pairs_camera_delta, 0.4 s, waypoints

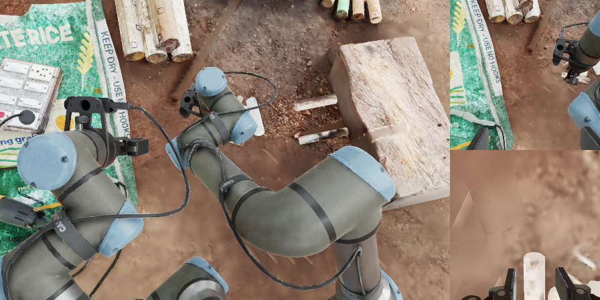R -29 -57 1283, 1 34 94, 32 -89 32, 42. L -221 -17 853, 8 -12 99, 100 4 -7, 87. Camera 1212, -2 -35 -94

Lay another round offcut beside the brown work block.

R: position x=+0 y=+6 z=+17 grip=-40
